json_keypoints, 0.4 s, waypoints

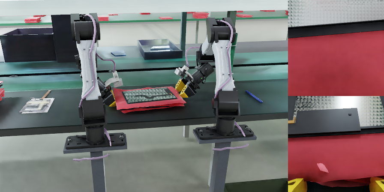R 360 -152 25, -8 78 -62, 99 11 0, 56. L 312 164 14, 0 -61 -79, -100 -5 5, 38. Camera -805 158 522, 91 -11 -40, -12 -99 0
{"right": {"points": [369.9, -245.6, 99.3, 322.1, -156.2, 24.6, 397.9, -148.2, 24.7]}, "left": {"points": [312.3, 238.0, 108.7, 282.8, 162.7, 15.4, 340.6, 165.8, 12.6]}}

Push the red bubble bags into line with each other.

{"right": {"points": [364.7, -223.4, 98.5, 312.6, -127.6, 36.0, 386.9, -118.3, 33.1]}, "left": {"points": [313.1, 234.4, 100.6, 284.9, 137.7, 29.3, 342.5, 139.1, 27.9]}}
